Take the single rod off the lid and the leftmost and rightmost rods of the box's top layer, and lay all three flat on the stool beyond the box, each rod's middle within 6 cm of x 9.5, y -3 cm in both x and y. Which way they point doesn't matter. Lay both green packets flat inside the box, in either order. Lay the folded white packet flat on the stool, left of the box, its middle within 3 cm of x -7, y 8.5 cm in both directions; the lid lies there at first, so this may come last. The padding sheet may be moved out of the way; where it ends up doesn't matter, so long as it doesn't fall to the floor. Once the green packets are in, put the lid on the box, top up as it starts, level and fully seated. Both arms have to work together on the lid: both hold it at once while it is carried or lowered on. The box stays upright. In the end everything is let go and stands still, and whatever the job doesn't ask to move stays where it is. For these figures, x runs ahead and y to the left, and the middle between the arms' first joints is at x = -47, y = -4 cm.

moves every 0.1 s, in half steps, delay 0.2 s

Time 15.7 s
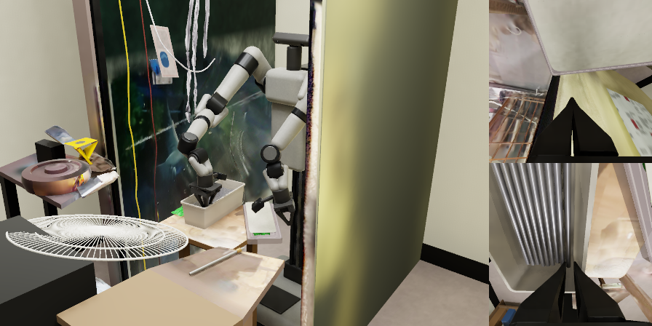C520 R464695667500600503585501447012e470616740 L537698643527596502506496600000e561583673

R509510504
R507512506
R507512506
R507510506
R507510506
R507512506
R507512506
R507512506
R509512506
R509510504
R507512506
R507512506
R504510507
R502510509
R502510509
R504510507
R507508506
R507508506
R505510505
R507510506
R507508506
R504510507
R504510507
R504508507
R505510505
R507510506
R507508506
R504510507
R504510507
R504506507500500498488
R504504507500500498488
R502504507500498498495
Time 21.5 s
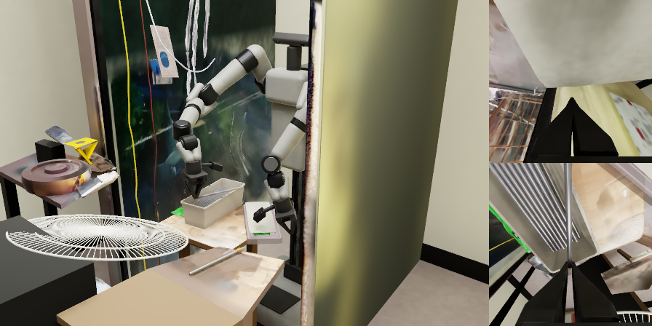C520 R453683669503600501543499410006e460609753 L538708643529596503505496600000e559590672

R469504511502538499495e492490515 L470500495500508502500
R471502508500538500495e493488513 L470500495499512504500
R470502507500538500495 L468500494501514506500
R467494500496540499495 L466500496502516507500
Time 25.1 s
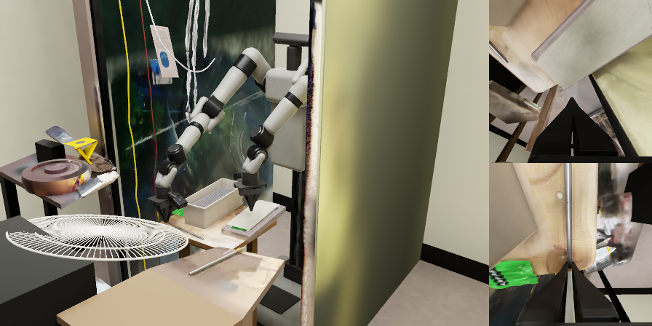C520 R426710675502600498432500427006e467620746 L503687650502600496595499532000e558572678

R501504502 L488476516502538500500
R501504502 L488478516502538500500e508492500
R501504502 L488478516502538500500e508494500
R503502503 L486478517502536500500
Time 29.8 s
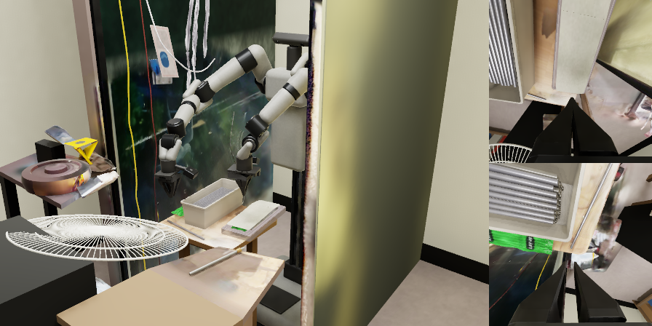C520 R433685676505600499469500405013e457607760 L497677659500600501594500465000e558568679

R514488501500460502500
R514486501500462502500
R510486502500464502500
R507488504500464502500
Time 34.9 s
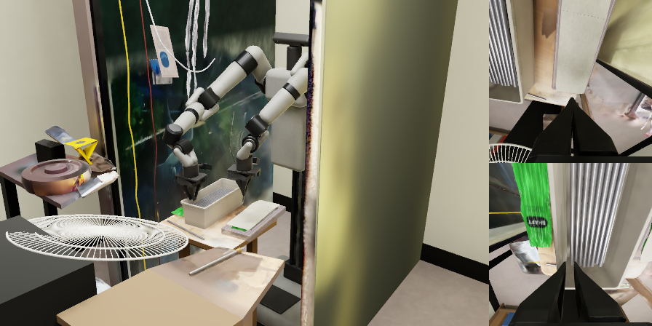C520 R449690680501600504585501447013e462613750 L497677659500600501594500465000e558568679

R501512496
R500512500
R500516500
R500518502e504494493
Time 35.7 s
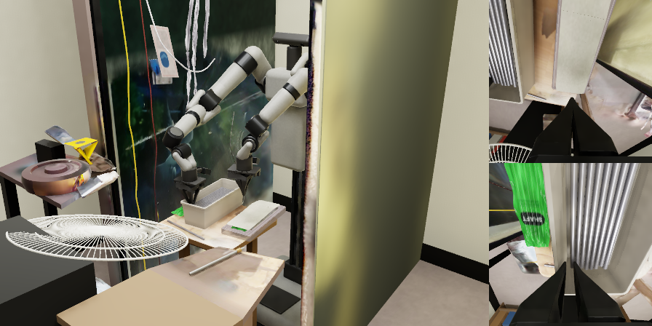C520 R449694679502600502585499447012e464614748 L497677659500600501594500465000e558568679

hold
hold
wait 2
R497502505
R496502507
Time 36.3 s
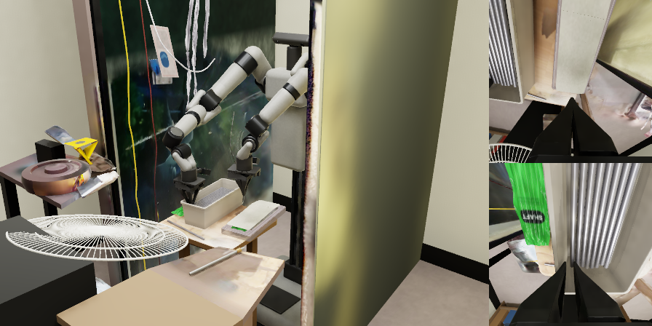C520 R449695678502600502585500447012e464614747 L497677659500600501594500465000e558568679

R499502506
R496502507
R496504507
R496504507
R496504507
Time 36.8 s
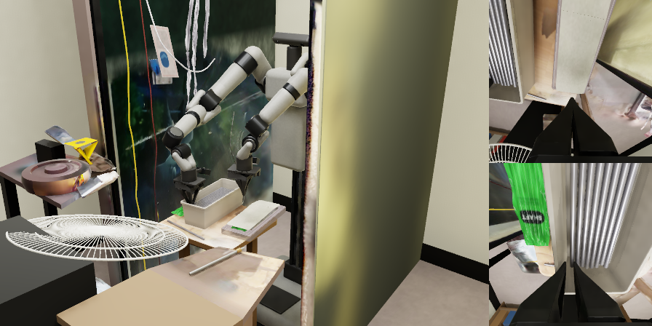C520 R449694678502600502585499447012e464614748 L497677659500600501594500465000e558568679

R497502505
R497502503e498490500
R497502503
R496500501
hold
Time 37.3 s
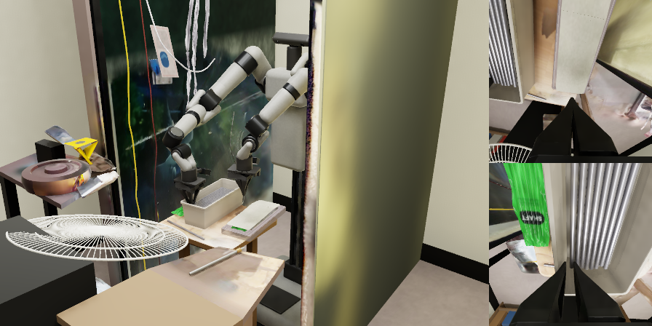C520 R449695679503600502585498447012e464614748 L497677659500600501594500465000e558568679

hold
R500498498500500502488
R501496496500500502488
R503496497500500500495
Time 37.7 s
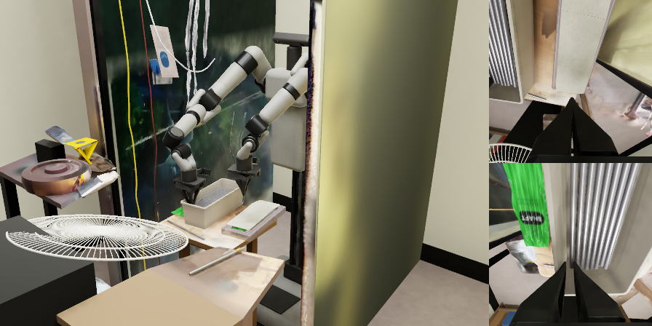C520 R449695679502600502585499447006e464613748 L497677659500600501594500465000e558568679

R505496495500498500495
R508480494500498500495
R511460490
R509442490
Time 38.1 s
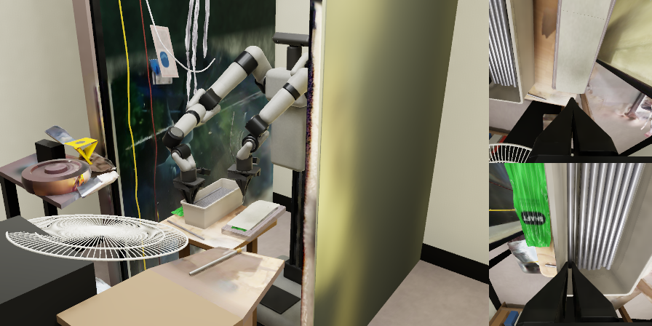C520 R449695680502600503584500446006e463612748 L497677659500600501594500465000e558568679

R504432484
R506452483
R508476485
R511492490
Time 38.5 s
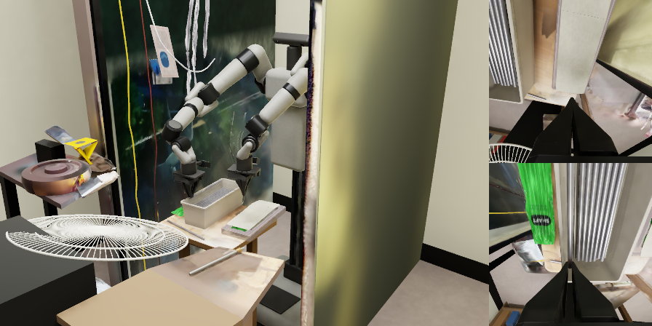C520 R448685680501600504584501446006e462607749 L497677659500600501594500465000e558568679

R513496491
R513494489
R513494489
R511494490
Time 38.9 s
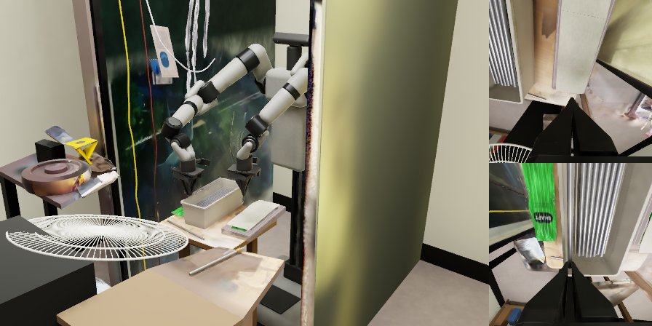C520 R448685680501600504584501446000e462606749 L497677659500600501594500465000e558568679

R508496494
R505498495
R500500500
R500500500
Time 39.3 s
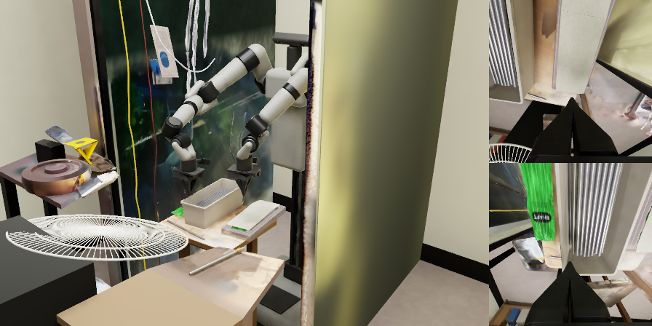C520 R449685679501600503584500447000e462606749 L497677659500600501594500465000e558568679

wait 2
R494500499500512500518
R490500498500524500518
R481498502502534500515
R468496505501538502500
R468496503501540502500
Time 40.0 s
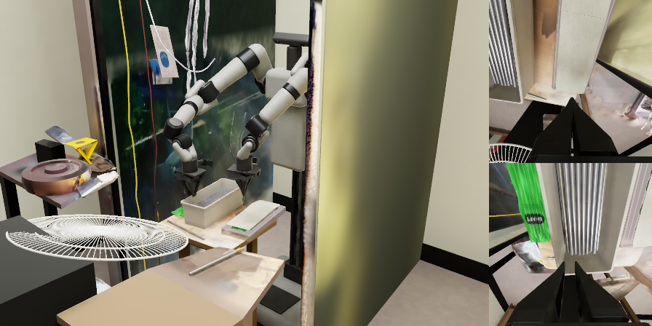C520 R450685677504600502576498435017e461605750 L497677659500600501594500465000e558568679

R475498502501538502500
R477498501502538500500
R477498503502538500500
R475496502501540502500
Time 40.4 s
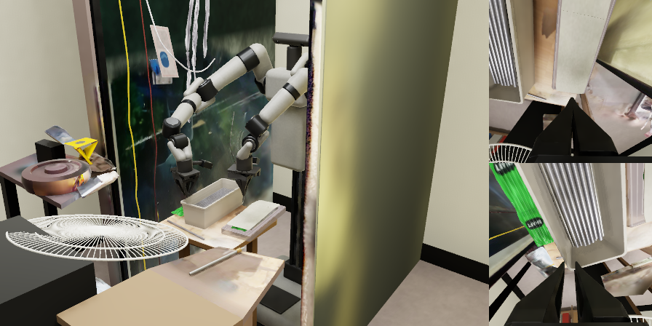C520 R445685677504600501555499417017e459604753 L497677659500600501594500465000e558568679

R477498503501538502500
R477496503500538500500
R477498503500538500500
R476498505502538500500
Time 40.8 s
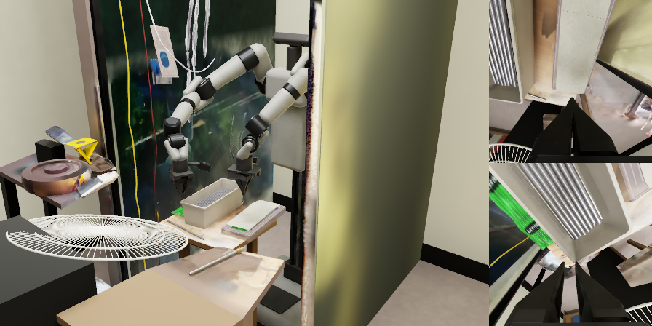C520 R441685676504600500530499404017e458604756 L497677659500600501594500465000e558568679

R479500503502538500500
R479498501502538500500
R479500503502538500500
R479500503502538500500
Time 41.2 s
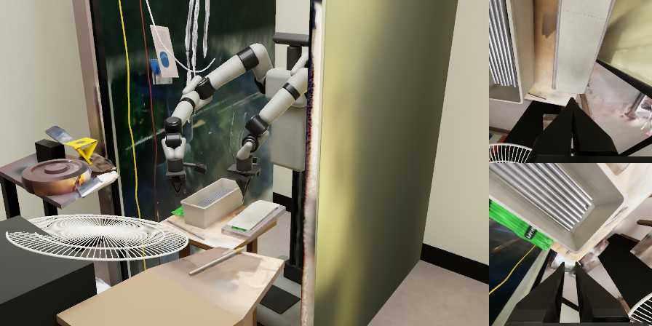C520 R437684675504600499502499400017e457603758 L497677659500600501594500465000e558568679

R481500504502538499500
R481500502500538498500
R484498498500538500500
R484498496500538500500
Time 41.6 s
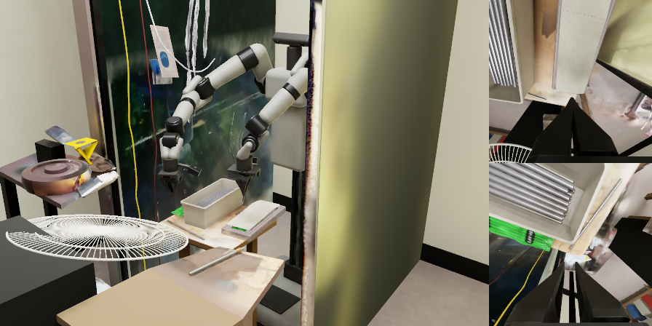C520 R432684675503600499474500403017e457603759 L497677659500600501594500465000e558568679

R485498494500538500500e501514494
R485500494499540498500e504514493
R491502494500536498500
R493518494500532498500
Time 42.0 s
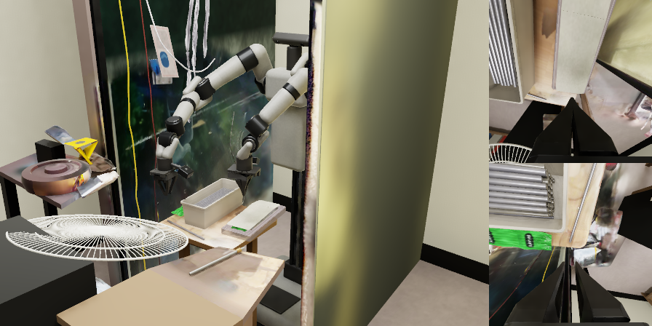C520 R427683676502600498447499415017e457605758 L497677659500600501594500465000e558568679

R491532494498530500500
R494554499500518500500
R500562500
R505556497
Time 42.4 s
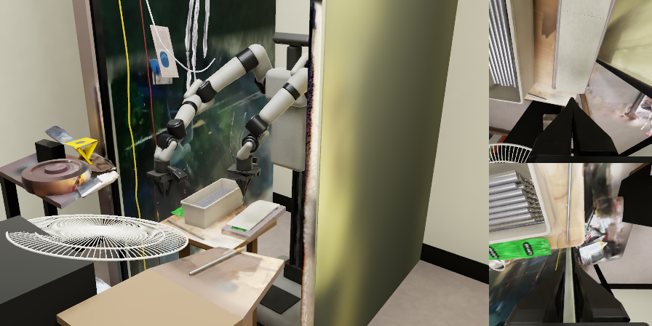C520 R426688675502600498432500427017e459608755 L497677659500600501594500465000e558568679

R503536497
R501528496
R499526498
R500526498
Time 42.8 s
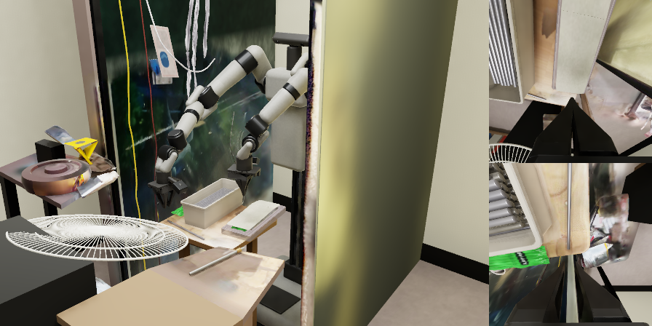C520 R426696675503600498432501427017e461612752 L497677659500600501594500465000e558568679

R502522499
R499518498
R499516498
R500518498
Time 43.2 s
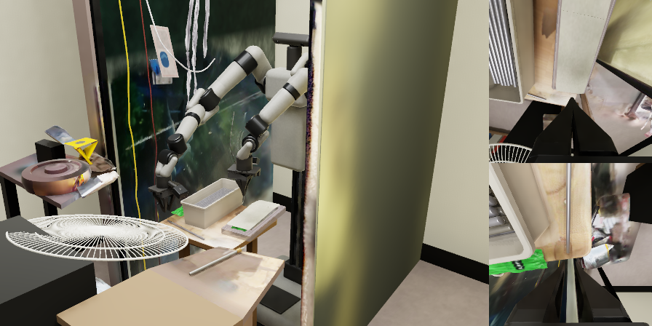C520 R426700675503600498432501427017e463614750 L497677659500600501594500465000e558568679

R500518498
R500512498
R500506500
hold
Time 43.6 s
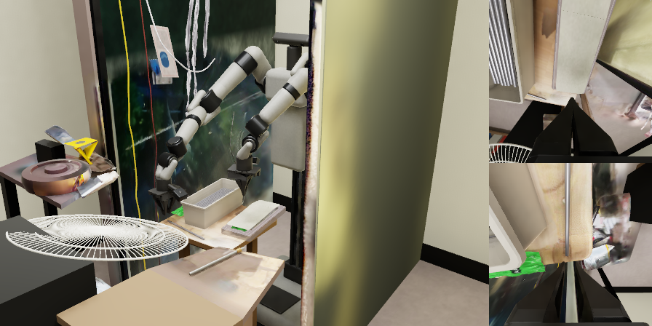C520 R426703675503600498432501427017e464615749 L497677659500600501594500465000e558568679

hold
hold
hold
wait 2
R504514501499502496500
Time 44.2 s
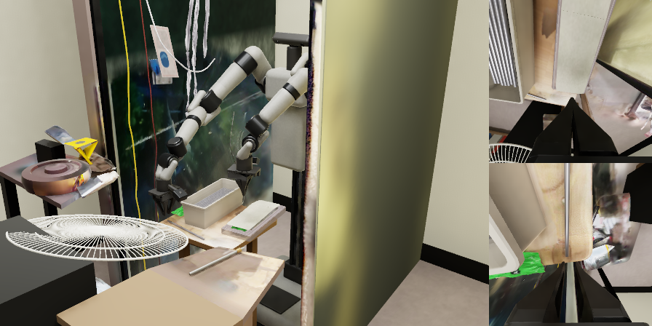C520 R426703675503600498432500427017e464616749 L497677659500600501594500465000e558568679

R507522504498504493500
R511526507498504493500
R507518504
R502512500
R500512500
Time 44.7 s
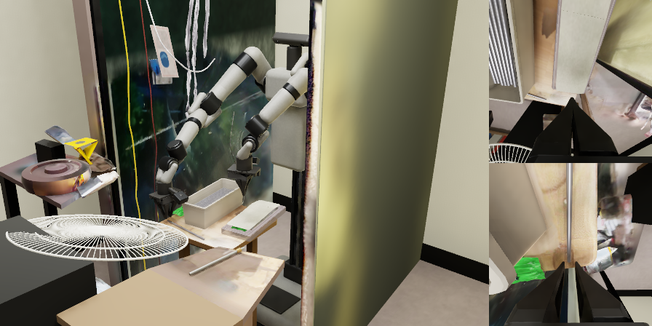C520 R428708676506600497431502428017e464617749 L497677659500600501594500465000e558568679

R504514499500502498500
R504516501
R502516500
R502510499
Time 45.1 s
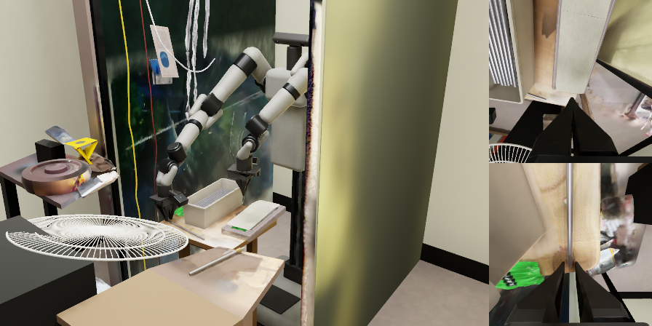C520 R428710676507600497430502429017e465618748 L497677659500600501594500465000e558568679

R502504499
hold
hold
hold
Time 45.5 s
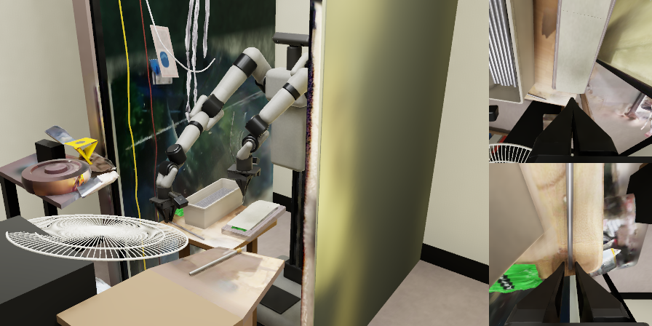C520 R428711676507600497430502429017e466619747 L497677659500600501594500465000e558568679

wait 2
R500504498
R500506500
R502506500
R504506501
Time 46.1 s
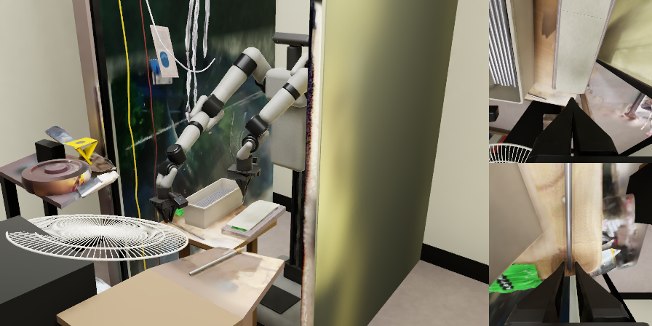C520 R428711675507600496430502429017e466619746 L497677659500600501594500465000e558568679

R504506501
R504506501
R504506501
R504506501
R504506501
R504506501
R503506503
R503506503
R502504500
R502504500
R504506501
R503504503500500500483
R503502503500500500483
R503502505500500498494
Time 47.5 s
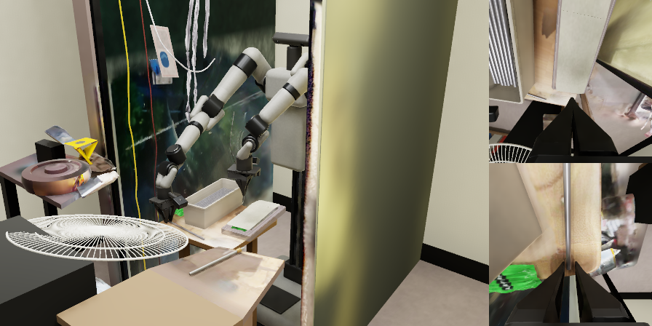C520 R427711675506600496430502429007e467619746 L497677659500600501594500465000e558568679

R506502501500498498494
R506502499500500498494
R504502501
R501486502
R501474502
R498444500
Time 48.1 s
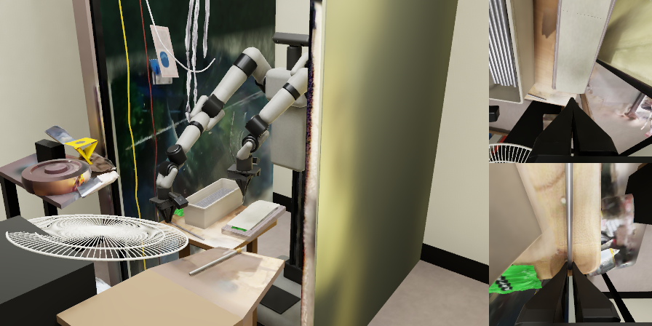C520 R428711675507600496430502429007e466618747 L497677659500600501594500465000e558568679

R488420499498500500494
R480406499
R479408503498502501494
R486420505
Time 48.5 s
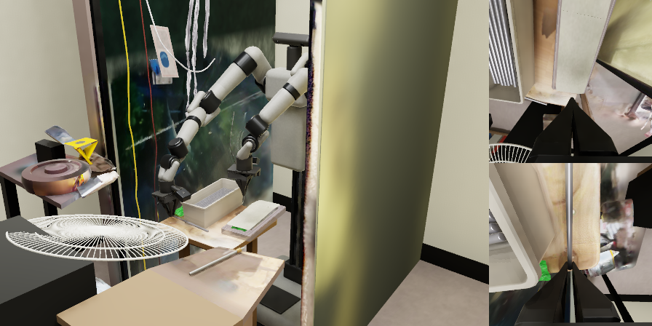C520 R430700675509599495431503428007e462614752 L497677659500600501594500465000e558568679

R489426503498502500494
R491452502
R491476502
R496492501
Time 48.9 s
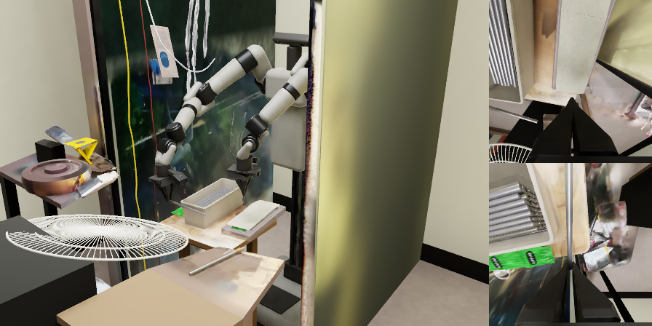C520 R428687675509599493430502428007e458608756 L497677659500600501594500465000e558568679

R500496500
R500496500
R498496500
hold
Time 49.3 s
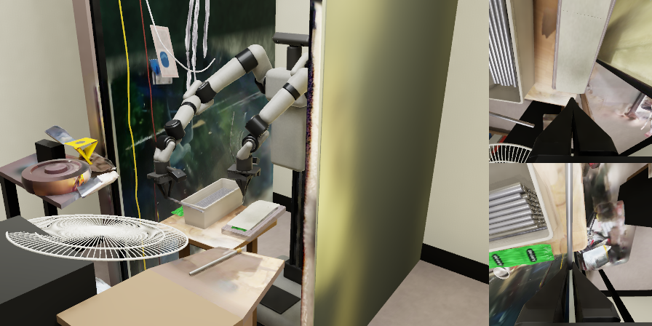C520 R428687675509599493430502429007e458607758 L497677659500600501594500465000e558568679

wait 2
R505478503495498497494 L491486502503490505528
R511458507491498494494 L483472502508478508528
R511460515484498488494 L473454502511468515522
R511472521479500483494 L476452498513466515505
R515484524476500480494 L478452499513466515500
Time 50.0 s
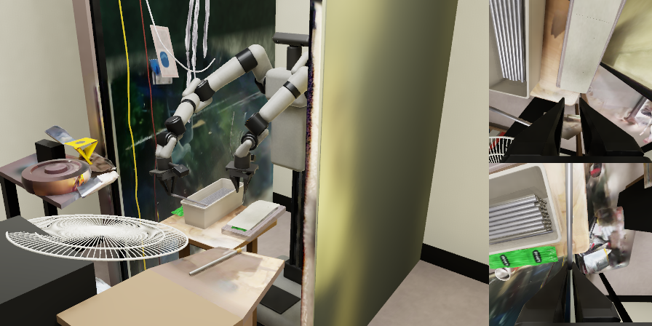C520 R432681676516598489432503427007e455606763 L493673660494600505597507476027e559567680

R518492527476500480494 L476452498510464517500
R518492521479500483494 L473456500508464516500
R513490515483500486494 L467458498508464518500
R504494507489500493494 L462464497507464520500
